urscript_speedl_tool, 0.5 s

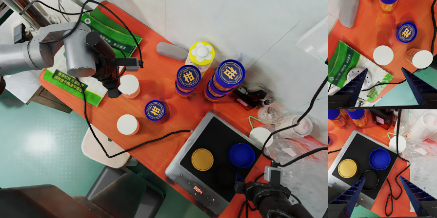R 320 732 -108, 5 88 47, 99 0 -11, 103. L -171 721 250, 18 98 6, 13 4 -99, 103. Camera 885, 0 98 18, 100 0 0

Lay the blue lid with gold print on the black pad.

speedl(in_tool([0.000, 0.000, 0.000, 0.00, 0.00, 0.00]), a=5) # right
rq_move(0) # right
speedl(in_tool([-0.036, 0.014, -0.068, 0.05, 0.28, -0.42]), a=5) # left
rq_move(1) # left
